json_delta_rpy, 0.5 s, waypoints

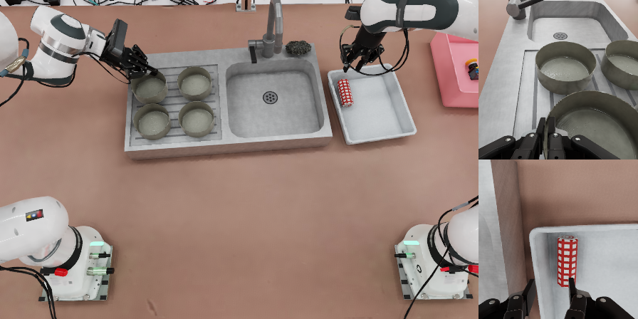R 578 -341 134, -17 12 -98, 11 -98 -14, 43. L 576 329 129, -4 -76 -65, -100 2 4, 8. Camera -99 33 1037, 36 1 -93, 0 -100 -1

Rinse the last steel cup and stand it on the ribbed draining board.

{"right": {"position": {"x": 6.4, "y": -10.2, "z": -22.7}, "rotation": {"roll": -2.3, "pitch": 1.1, "yaw": -2.3}, "grip": 0.62}, "left": {"position": {"x": 11.1, "y": -4.4, "z": -19.8}, "rotation": {"roll": -0.3, "pitch": -2.0, "yaw": -0.4}, "grip": 0.00}}
